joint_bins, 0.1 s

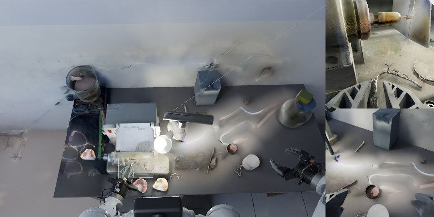R joints -148 -44 169 -101 34 27 78, 260 -504 298, 69 41 -59, 50 -87 -1, 79. L joints 145 -89 -94 -123 4 -2 -21, 273 151 62, 87 -31 -39, -33 -94 0, 15. Camera 32 -14 1251, 44 -1 -90, -2 -100 0

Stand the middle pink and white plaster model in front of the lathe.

128 128 128 128 128 128 128 255 139 129 123 127 125 119 126 49
